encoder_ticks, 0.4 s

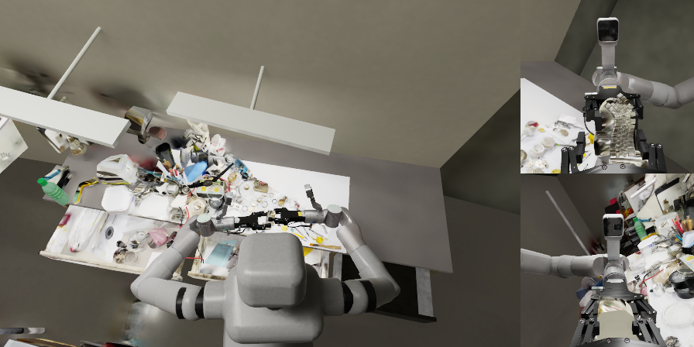R joints 12 36 -30 -92 55 19 63, 347 -20 201, 2 100 7, 86 2 -50, 34. L joints -21 46 49 -93 -67 8 -54, 340 -1 177, 4 -100 7, -87 0 50, 64. Camera -112 37 1357, 50 -1 -87, -3 -100 0
2185,2461,1704,1007,2676,2269,2761,34,1813,2566,2604,987,1283,2142,1431,64

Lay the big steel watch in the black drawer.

2159,2612,1731,968,2655,2303,2816,0,1849,2700,2556,988,1250,2104,1361,64
